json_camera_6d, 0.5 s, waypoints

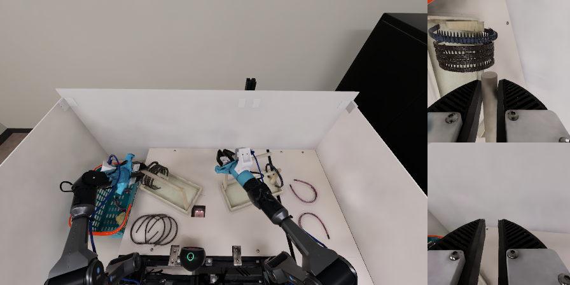R 38 44 753, -47 -53 71, 86 -10 49, 14. L -315 125 776, 31 -3 95, 32 -94 -13, 17. Camera 923, 1 -64 -77
{"right": {"position": [0.038, 0.044, 0.753], "rotation": [0.188, -0.845, -0.500, 0.865, -0.099, 0.492], "gripper": 0.014}, "left": {"position": [-0.315, 0.125, 0.776], "rotation": [-0.895, -0.346, 0.282, 0.321, -0.938, -0.130], "gripper": 0.017}}

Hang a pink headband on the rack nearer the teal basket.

{"right": {"position": [0.167, 0.084, 0.758], "rotation": [0.609, -0.761, -0.222, 0.771, 0.503, 0.392], "gripper": 0.015}, "left": {"position": [-0.314, 0.125, 0.776], "rotation": [-0.895, -0.344, 0.283, 0.320, -0.938, -0.130], "gripper": 0.000}}
